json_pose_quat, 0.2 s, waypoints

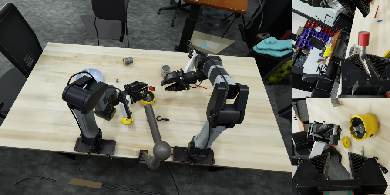R 299 -78 174, -5 85 -53, 7 -53 -85, 40. L 302 19 134, 53 -85 -2, -39 -22 -89, 11. Camera -170 -8 846, 50 3 -87, 9 -100 2
{"right": {"position": [0.299, -0.078, 0.174], "rotation": [0.485, -0.873, -0.043, 0.005], "gripper": 0.040}, "left": {"position": [0.302, 0.019, 0.134], "rotation": [0.029, -0.350, 0.622, -0.700], "gripper": 0.011}}

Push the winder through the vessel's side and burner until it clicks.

{"right": {"position": [0.297, -0.063, 0.176], "rotation": [0.498, -0.866, -0.036, 0.040], "gripper": 0.039}, "left": {"position": [0.304, 0.018, 0.137], "rotation": [0.032, -0.348, 0.621, -0.702], "gripper": 0.005}}
